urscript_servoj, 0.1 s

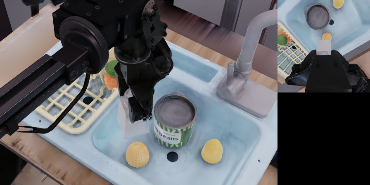R joints -1 -6 12 0 83 37, 276 -4 162, 0 1 -100, -62 -79 -1, 29. Camera 28 -172 571, 51 33 -79, 54 -84 0
servoj([-0.0219, -0.1066, 0.2046, -0.0063, 1.4506, 0.6396])
rq_move(107)

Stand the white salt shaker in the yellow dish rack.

servoj([0.1093, -0.0781, 0.1652, -0.0089, 1.4685, 0.7118])
rq_move(140)
